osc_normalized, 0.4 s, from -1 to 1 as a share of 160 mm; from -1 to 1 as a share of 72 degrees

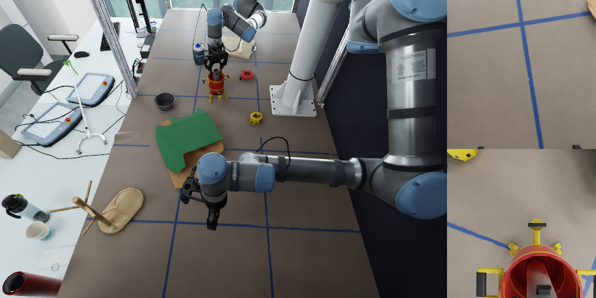R 467 -11 190, -1 0 -100, 94 33 -1, 54. L 420 825 216, -3 2 -100, -17 -99 -2, 88. Camera 397 1103 1008, 1 -57 -82, -100 -3 1

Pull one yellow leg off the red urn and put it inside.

[0.000, 0.000, 0.000, 0.000, 0.000, 0.000, -0.25, 0.000, 0.000, 0.000, 0.000, 0.000, 0.000, -1.00]
